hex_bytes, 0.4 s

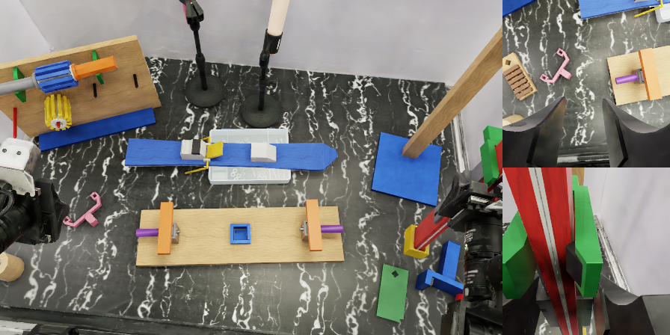R 354 542 225, 27 6 96, 96 -4 -26, 42. L -320 604 204, 14 64 76, 98 1 -18, 37. Camera 893, 1 91 41, 100 -1 0

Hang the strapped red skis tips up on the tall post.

78885486F7D57E3808FFF80080080080080080096D
